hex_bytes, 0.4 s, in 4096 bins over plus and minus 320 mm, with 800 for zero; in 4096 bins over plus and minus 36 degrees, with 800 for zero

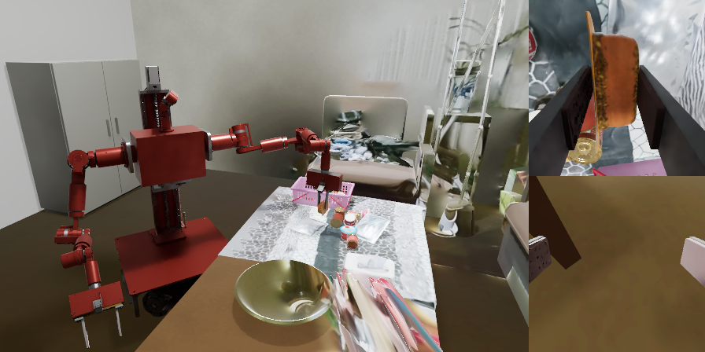R -539 914 909, 36 67 -65, -88 0 -48, 94. L 282 713 1541, -1 100 0, -86 -1 52, 29. Base. Head 74 42. Camera 847, 0 34 94, 100 0 0

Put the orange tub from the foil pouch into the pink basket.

80080080080080080000068684A7B382381E958FFF800800800800800
